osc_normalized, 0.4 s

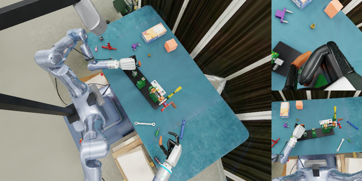R 302 -358 301, 10 100 0, 100 -10 0, 41, tips -39 90 119, -59 124 141, -43 77 79, -57 76 66, -73 78 56. L 417 145 156, 66 6 -75, 52 -75 40, 23, tips 13 95 118, 35 121 141, 30 83 80, 44 81 69, 59 84 56. Camera 197 -224 1051, 12 20 -97, 87 -50 0

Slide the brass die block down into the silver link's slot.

[0.000, 0.000, 0.000, 0.000, 0.000, 0.000, 0.16, 0.000, 0.000, 0.000, 0.000, 0.000, 0.000, 0.000, 0.000, 0.000, 0.000, 0.000, 0.000, 0.000, 0.000, 0.000, 0.152, 0.082, 0.038, -0.322, 0.225, 0.216, 0.60, 0.000, 0.000, 0.000, 0.000, 0.000, 0.000, 0.000, 0.000, 0.000, 0.000, 0.000, 0.000, 0.000, 0.000, 0.000]
